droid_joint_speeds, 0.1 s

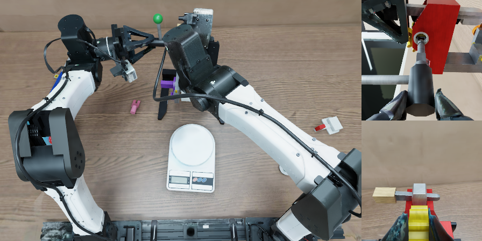R joints 40 104 93 -18 41 20, 470 -19 310, 92 -9 -38, -10 -100 0, 16. L joints 3 120 83 34 83 90, 482 102 279, 16 -99 -1, -3 0 -100, 22. Camera 65 26 792, 35 0 -94, -3 -100 -1

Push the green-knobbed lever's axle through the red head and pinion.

[0.00, 0.00, 0.00, 0.00, 0.00, 0.00, 0.86, 0.00, 0.00, 0.00, 0.00, 0.00, 0.00, 1.00]
